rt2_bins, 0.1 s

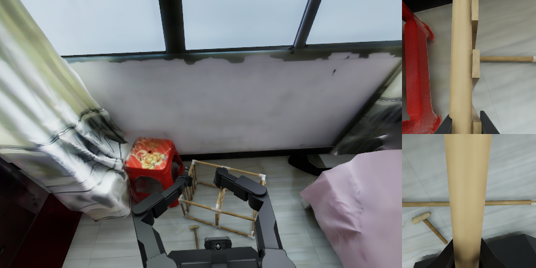R 543 -101 327, -14 -4 -99, -30 -95 8, 18. L 626 135 324, 59 -21 -78, -31 -95 3, 21. Camera -62 58 1528, 69 -2 -73, -5 -100 -1

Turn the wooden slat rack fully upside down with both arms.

0 127 128 131 128 128 128 255 128 128 132 128 128 128 255
